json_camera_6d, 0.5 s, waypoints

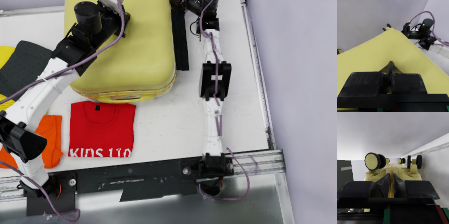R -5 -461 871, -81 -57 13, 0 22 97, 8. L -133 -316 708, 47 -75 46, 87 49 -9, 0. Camera 885, 0 -20 -98
{"right": {"position": [-0.005, -0.461, 0.871], "rotation": [0.587, -0.789, 0.181, -0.001, 0.223, 0.975], "gripper": 0.008}, "left": {"position": [-0.133, -0.316, 0.708], "rotation": [0.152, -0.440, -0.885, 0.868, 0.488, -0.093], "gripper": 0.000}}

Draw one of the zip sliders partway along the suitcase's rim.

{"right": {"position": [-0.019, -0.469, 0.874], "rotation": [0.632, -0.756, 0.169, 0.001, 0.218, 0.976], "gripper": 0.008}, "left": {"position": [-0.136, -0.306, 0.735], "rotation": [0.188, -0.504, -0.843, 0.872, 0.481, -0.093], "gripper": 0.000}}
